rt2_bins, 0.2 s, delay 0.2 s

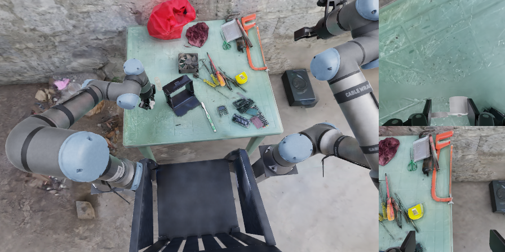R 381 -483 425, 50 3 -87, 1 -100 -3, 88. L 340 193 82, 0 -4 -100, 90 -44 2, 46. Camera -224 21 1094, 38 -2 -92, -9 -100 -2

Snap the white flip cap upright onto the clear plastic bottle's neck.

0 128 128 128 128 128 128 0 155 122 139 80 150 132 239
